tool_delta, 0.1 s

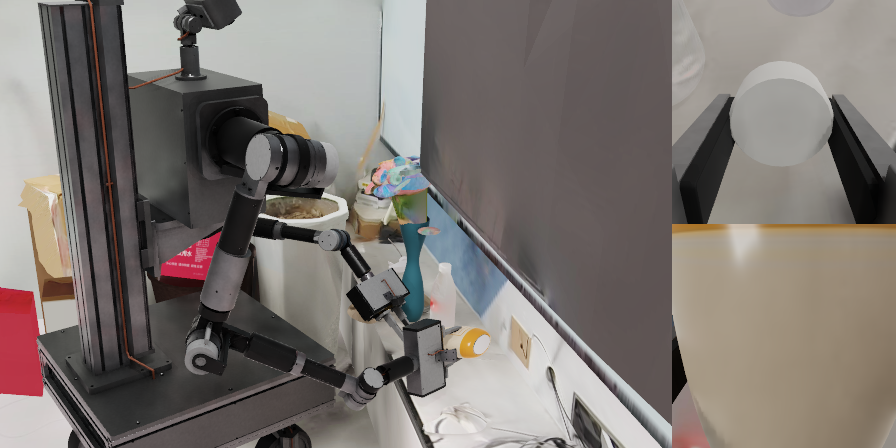R 281 865 1562, 71 9 70, 9 97 -22, 61. L 176 903 1682, 56 67 -49, -65 0 -76, 31. Camera 952, 0 34 94, 100 0 0

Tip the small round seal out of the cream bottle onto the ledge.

R501500500500501450459 L500500500500500500469
